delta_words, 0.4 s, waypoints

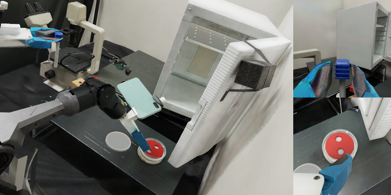R 143 561 581, 59 73 34, 49 1 -87, 111. L -213 386 810, 87 -11 48, 48 0 -88, 24. Camera 775, 17 56 81, 96 -29 0

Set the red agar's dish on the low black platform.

R right 54 up 4 near 9 cw 7 open 1 L right 0 close 5
